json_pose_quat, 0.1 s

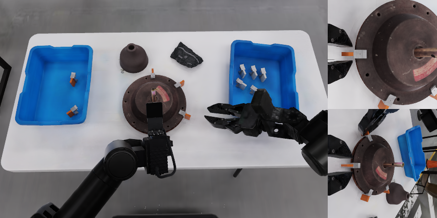R 424 -148 135, 35 76 -55, 91 -41 0, 25. L 369 25 42, 40 2 -92, 5 -100 0, 25. Camera 147 5 864, 38 -1 -93, -1 -100 0
{"right": {"position": [0.424, -0.148, 0.135], "rotation": [0.255, -0.741, -0.477, -0.398], "gripper": 0.025}, "left": {"position": [0.369, 0.025, 0.042], "rotation": [0.003, -0.978, -0.025, -0.206], "gripper": 0.025}}

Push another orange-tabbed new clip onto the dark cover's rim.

{"right": {"rotation": [0.256, -0.741, -0.477, -0.398]}, "left": {"position": [0.367, 0.027, 0.041], "rotation": [0.004, -0.979, -0.023, -0.205]}}
